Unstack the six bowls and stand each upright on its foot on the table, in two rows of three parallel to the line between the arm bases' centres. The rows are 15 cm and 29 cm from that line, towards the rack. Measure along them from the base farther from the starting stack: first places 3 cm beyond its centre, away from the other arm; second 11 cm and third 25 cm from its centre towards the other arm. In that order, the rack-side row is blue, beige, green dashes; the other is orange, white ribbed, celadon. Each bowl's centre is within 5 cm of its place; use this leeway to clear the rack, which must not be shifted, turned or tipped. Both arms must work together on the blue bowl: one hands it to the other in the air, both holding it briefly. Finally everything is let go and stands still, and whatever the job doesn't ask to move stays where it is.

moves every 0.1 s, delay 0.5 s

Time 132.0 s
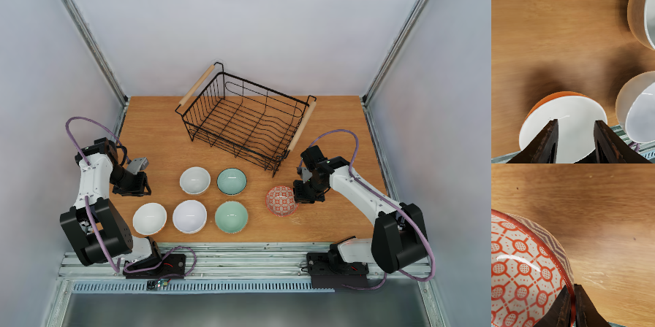C560 R545720336472596499596528500003 L419709341528596501596472495028

R451480508500504504497 L541480501500495498500
R451481511500504505497 L540479503501495498500
R452481514501503505497 L542478503501495498500
R453481516501503506497 L543478503501494498500
R455482517502502506497 L542479503501495498500
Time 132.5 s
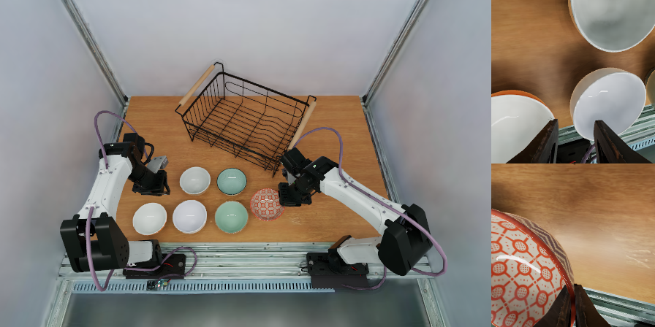C560 R531711330472596498596528503003 L436705340529596498596471494028

R461484514501502506497 L538481504501495499500
R467485511501501506497 L531485505500495499500
R472486510501501506497 L525489506499495500500
R476486508501500505497 L520491505500495500500
R479487506501500505497 L516493505500496501500
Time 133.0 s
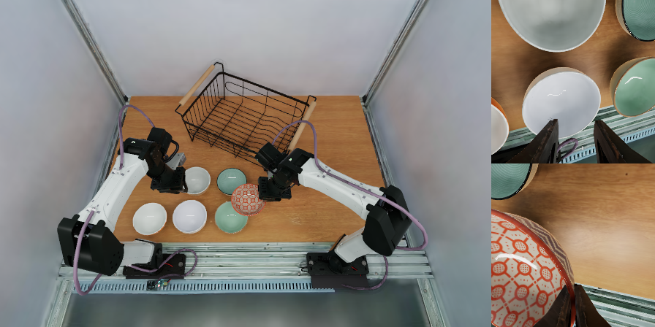C560 R515708334472596498596528501003 L452699339530595498595470494028

R481488505501500505497 L513493504501497501500
R482488505501500505497 L511494506
R483488505501499505497 L510494505
R482488505501499505497 L510494505
R482488505501499506497 L510494505
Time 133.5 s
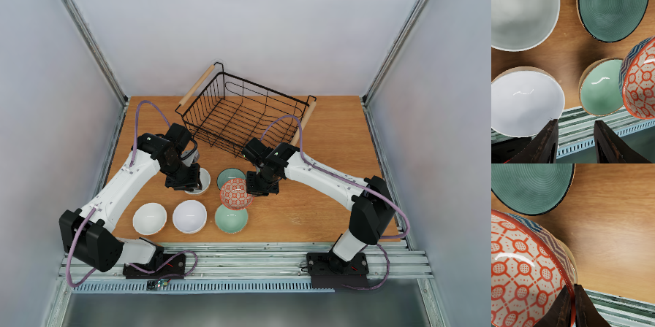C560 R507706338472596498596528500003 L464694339532595498595468497028

R483488504501499505497 L509495505
R485489503501499505497 L506496505
R486489503501499506497 L504497505
R488489502501499506497 L503497505
R489489502502499506497 L502497505
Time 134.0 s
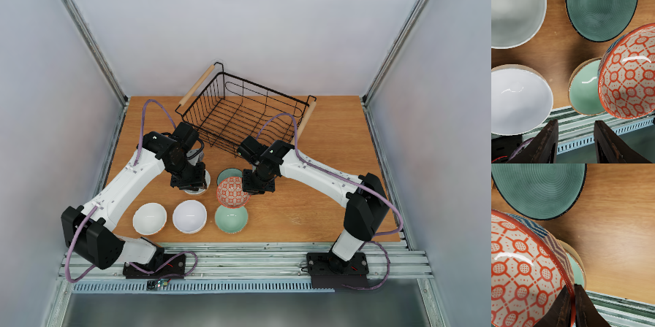C560 R504706339472596498596528499003 L467693338532595497595468499028

R489489502502499506497 L502497505
R489489502501499506497 L502498505
R489489502501499506497 L502498505
R489490502501499505497 L501499503
R492493501501500504497 L501499503
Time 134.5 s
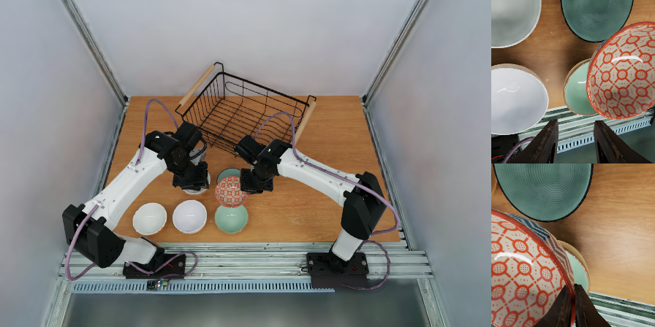C560 R503706339472596498596528500003 L469692338532595497595468500028

R495496500
R498499500
hold
hold
hold
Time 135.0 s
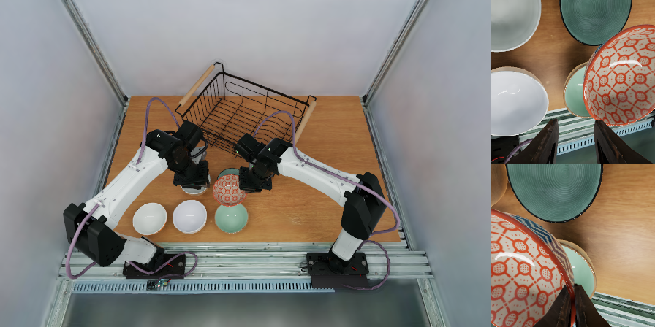C560 R501704340469595499595531500003 L469692339530595499595470499028

hold
L504505503
L507511505499500499500
L510517506
L510522505
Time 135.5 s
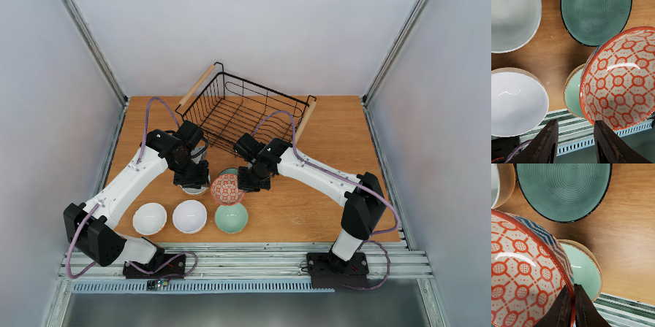C560 R500703340468595499595532500003 L469692340530595499595470499028

L507520502
L505519500
L504517500498500500500
L504518499
L504518498
L503518497
L502515497
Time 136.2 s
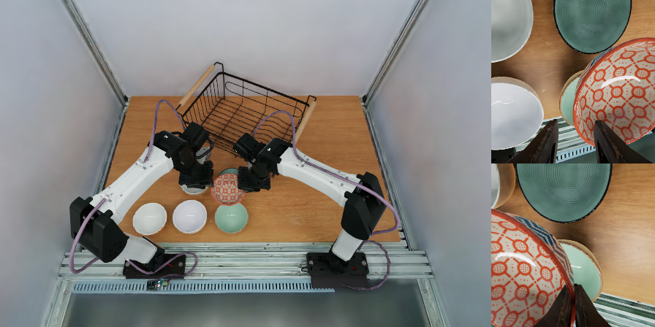C560 R500703340468595499595532500003 L472696342531595499595469499028

L501514497
L501513497
L501513497
L500512496
L499510496
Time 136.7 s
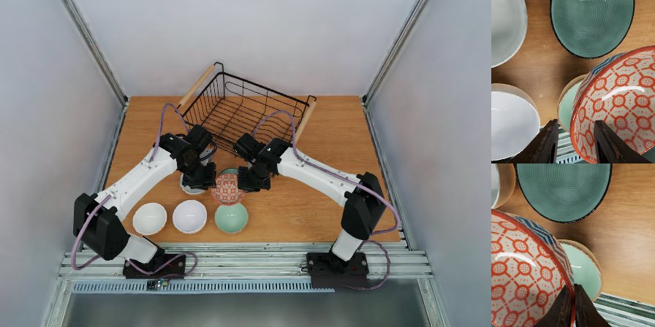C560 R500703340468595499595532500003 L474700342531595498595469499028

L498509496
L498508496
L498509496
L498507496
L499504498
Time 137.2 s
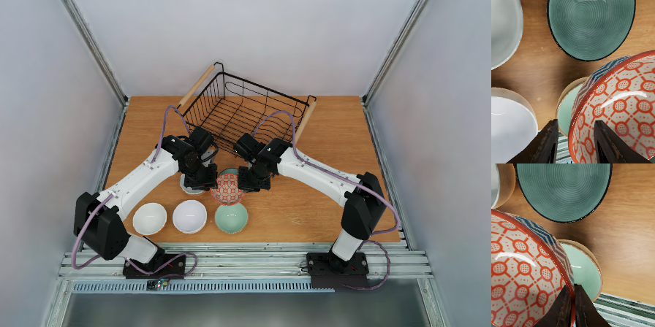C560 R500703340468595499595532500003 L475701342531595499595469499028

hold
hold
hold
L500500499500500499473
L500500499500500499473
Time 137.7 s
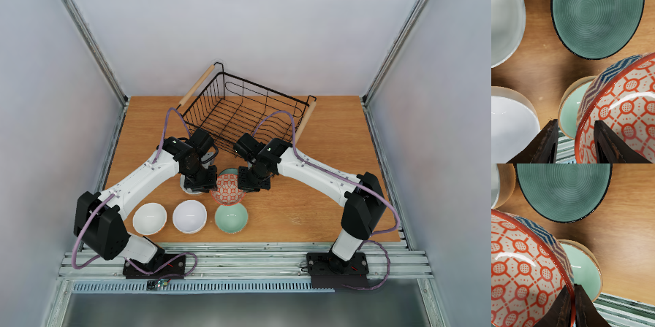C560 R500703340468595499595532500003 L474704342530595497595470499028

L500499499500500499486
L498500500
L498499500
L498499500
L498499500
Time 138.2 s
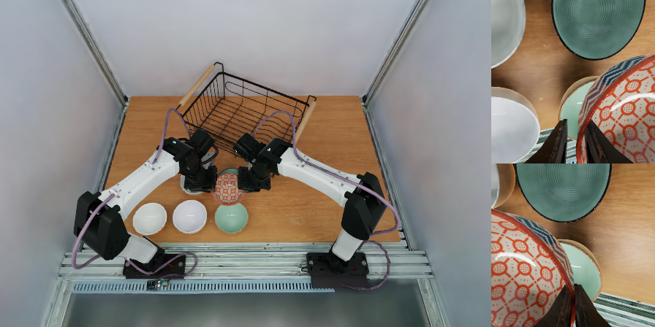C560 R500703340468595499595532500003 L475704342531595497595469499009

L498499500
L498499500
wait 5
R500499500500500500519
R500499500500500500519
R500500500500500500516
L503498500
L504498500
L504498500
R502495500499500500507 L503498501
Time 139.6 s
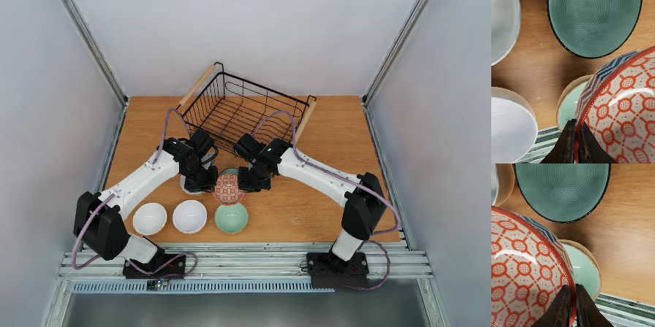C560 R500703340468595499595532500013 L474704341531595497595469499003

R504488499499500500507 L503498501
R511477499 L503498501
R518468498 L504498500
R533472497 L496498502
R545480496 L487498504
R542491494498497497500 L485499505
